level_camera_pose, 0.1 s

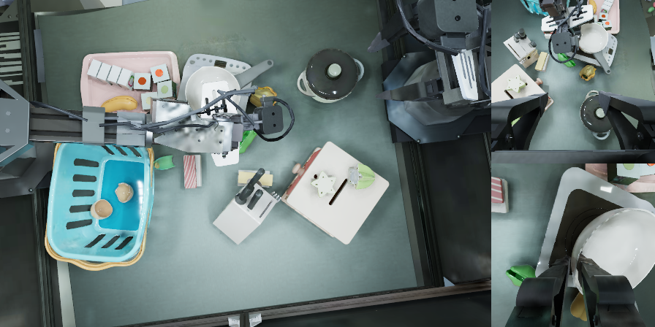R -61 698 138, -8 95 30, -12 -31 94, 5. L 195 477 165, -65 75 -10, -14 1 99, 62. Camera 774, 0 100 7, 100 0 0
R485674285492595530488469594005 L549619291435575490486501599062

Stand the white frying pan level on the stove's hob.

R484679283494595531488468594000 L548621292436577491486500599063
